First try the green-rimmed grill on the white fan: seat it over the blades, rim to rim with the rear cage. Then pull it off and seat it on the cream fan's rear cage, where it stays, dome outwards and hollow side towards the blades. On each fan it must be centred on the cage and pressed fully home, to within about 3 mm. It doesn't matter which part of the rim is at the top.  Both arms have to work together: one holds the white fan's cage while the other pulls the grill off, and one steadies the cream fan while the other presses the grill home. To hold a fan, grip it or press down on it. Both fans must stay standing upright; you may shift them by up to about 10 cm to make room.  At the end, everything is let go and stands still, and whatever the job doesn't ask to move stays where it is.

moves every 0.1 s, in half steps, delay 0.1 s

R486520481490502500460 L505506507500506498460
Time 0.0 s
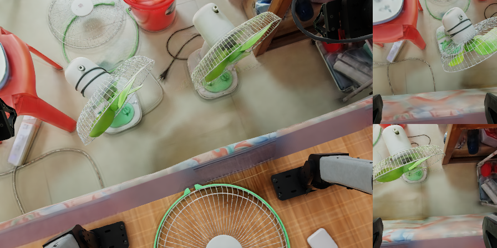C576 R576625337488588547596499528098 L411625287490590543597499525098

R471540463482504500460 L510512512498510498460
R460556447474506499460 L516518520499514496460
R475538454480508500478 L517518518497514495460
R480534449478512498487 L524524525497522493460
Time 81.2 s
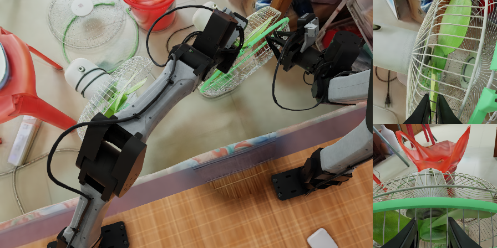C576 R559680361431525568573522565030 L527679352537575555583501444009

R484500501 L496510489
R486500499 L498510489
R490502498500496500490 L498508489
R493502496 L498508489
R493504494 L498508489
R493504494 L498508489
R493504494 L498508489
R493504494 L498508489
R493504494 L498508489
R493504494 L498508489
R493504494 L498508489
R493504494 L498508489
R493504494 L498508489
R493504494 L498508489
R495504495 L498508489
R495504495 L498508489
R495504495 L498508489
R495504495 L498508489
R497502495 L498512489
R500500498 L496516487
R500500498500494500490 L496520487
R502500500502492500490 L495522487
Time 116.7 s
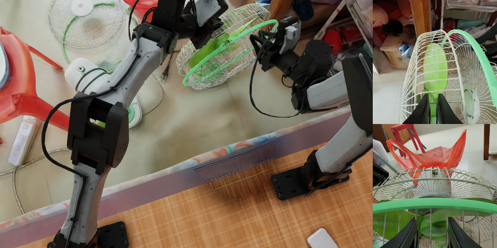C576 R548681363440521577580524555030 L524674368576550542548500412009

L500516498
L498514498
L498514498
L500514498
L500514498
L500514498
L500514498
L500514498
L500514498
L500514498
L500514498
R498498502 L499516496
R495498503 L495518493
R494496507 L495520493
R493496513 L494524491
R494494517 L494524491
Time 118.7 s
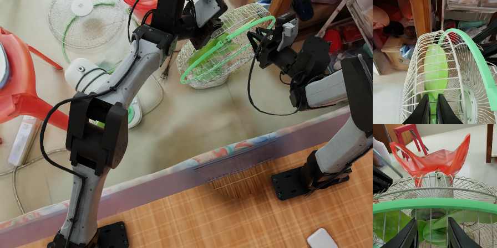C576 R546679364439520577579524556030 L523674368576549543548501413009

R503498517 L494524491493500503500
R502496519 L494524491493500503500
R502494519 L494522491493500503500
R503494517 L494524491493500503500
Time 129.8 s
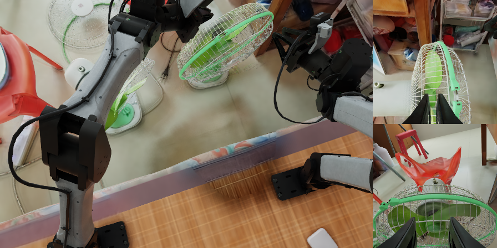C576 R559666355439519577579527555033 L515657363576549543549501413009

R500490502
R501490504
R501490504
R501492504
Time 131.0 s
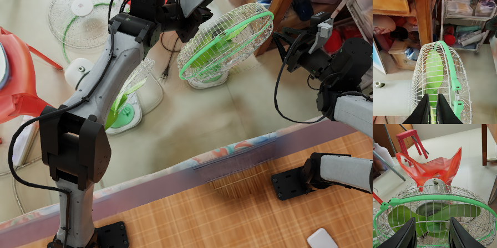C576 R559665355439519577579526556033 L515657363575549543549501413009

hold
hold
hold
hold
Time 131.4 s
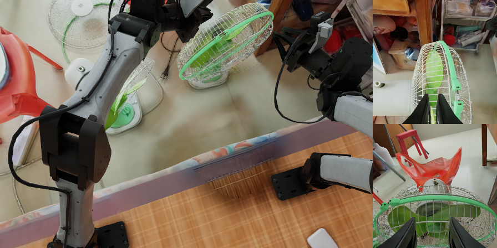C576 R559665355439519577579526556033 L515657363575549543549501413009

hold
hold
hold
hold
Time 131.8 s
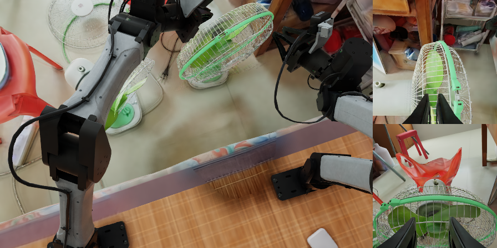C576 R559665355439518577579526556033 L515657363575549543549501413009

done
